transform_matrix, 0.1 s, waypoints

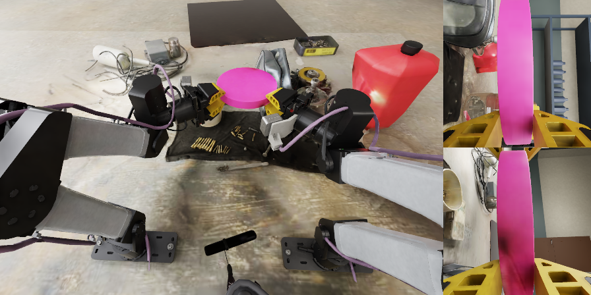R 308 -94 217, 69 72 -2, 2 1 100, 22. L 320 32 216, 53 -85 -1, 3 0 100, 22. Camera -107 5 553, 61 4 -79, 5 -100 -1
right matrix: -0.720 0.025 0.694 0.308 0.694 0.006 0.720 -0.094 0.014 1.000 -0.022 0.217; gripper: 0.022
left matrix: 0.849 0.026 0.527 0.320 0.527 0.000 -0.850 0.032 -0.022 1.000 -0.014 0.216; gripper: 0.022

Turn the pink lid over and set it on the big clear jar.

right matrix: -0.719 0.005 0.695 0.309 0.695 0.008 0.719 -0.093 -0.002 1.000 -0.010 0.222; gripper: 0.000
left matrix: 0.839 0.024 0.544 0.325 0.544 0.002 -0.839 0.033 -0.021 1.000 -0.011 0.219; gripper: 0.000
